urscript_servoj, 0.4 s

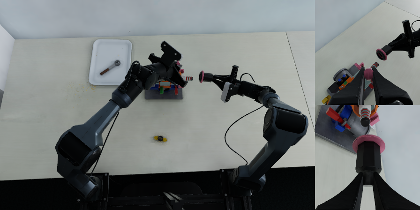R joints -14 115 -57 -87 -63 -14, 424 -236 126, 58 73 -36, 62 -11 78, 14. L joints -41 103 -95 -10 36 12, 398 -53 288, 54 -58 -61, -72 -69 3, 14. Camera -5 42 993, 34 -2 -94, -3 -100 1
servoj([-0.2525, 2.0067, -0.9913, -1.5155, -1.0957, -0.2451]) # right
rq_move(220) # right
servoj([-0.7146, 1.7949, -1.6655, -0.1735, 0.6325, 0.2109]) # left
rq_move(220) # left

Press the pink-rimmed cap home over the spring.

servoj([-0.1883, 1.9690, -0.9914, -1.5279, -1.0965, -0.3154]) # right
rq_move(255) # right
servoj([-0.7479, 2.0660, -2.0072, -0.0876, 0.8196, 0.1392]) # left
rq_move(255) # left
